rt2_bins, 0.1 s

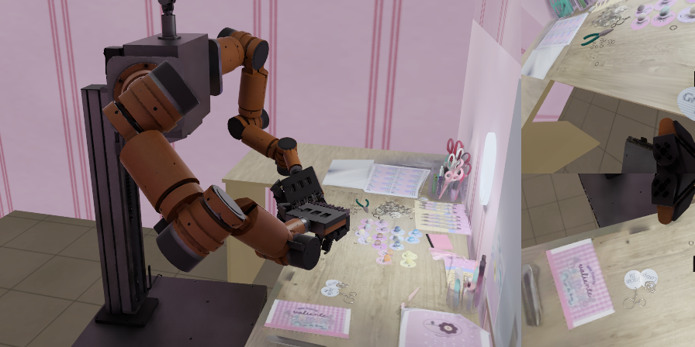R 495 -212 115, -16 15 -98, -89 -44 8, 51, tips -96 -73 150, -103 -125 153, -79 -143 151, -37 -90 44, -19 -109 35. L 452 143 18, 15 36 -92, 80 -59 -10, 51, tips -96 74 149, -104 122 141, -79 144 151, -37 91 43, -18 109 35. Base. Camera 585 -1640 856, -15 93 -34, 99 16 0

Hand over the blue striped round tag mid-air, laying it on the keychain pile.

0 128 128 128 128 128 128 171 128 128 128 128 128 128 128 128 128 128 128 128 128 128 128 127 128 128 128 128 128 170 128 128 128 128 129 128 128 128 128 128 128 128 128 128 128 128 128 128
